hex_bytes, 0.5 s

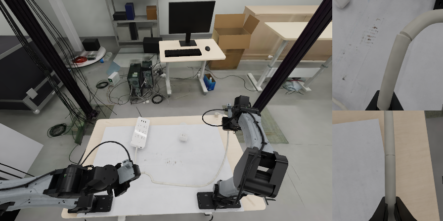R 338 646 435, 11 93 36, 99 -7 -13, 8. L -136 612 170, 64 69 33, 39 7 -92, 8. Camera 803, -1 75 66, 100 1 0

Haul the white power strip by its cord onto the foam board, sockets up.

8A58E9A688DC77B612FFF838942A957E76C77F6FFF
